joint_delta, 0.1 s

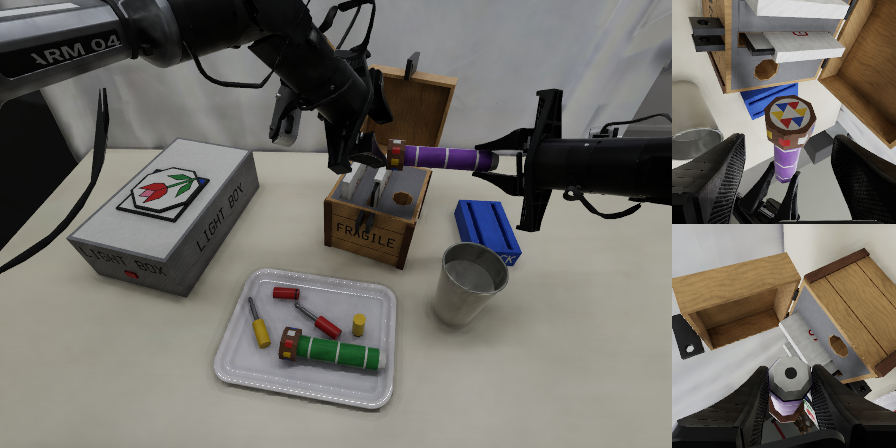R joints -10 84 -49 81 40 5, 392 -227 227, 71 53 -47, -57 2 -82, 29. L joints -35 116 -111 -24 53 -101, 400 -76 255, 28 -60 -75, 89 -14 44, 60. Camera 20 -22 492, 68 0 -73, 2 -100 1

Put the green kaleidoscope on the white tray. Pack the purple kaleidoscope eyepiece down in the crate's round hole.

R500500500500500500471 L500501498503497499501
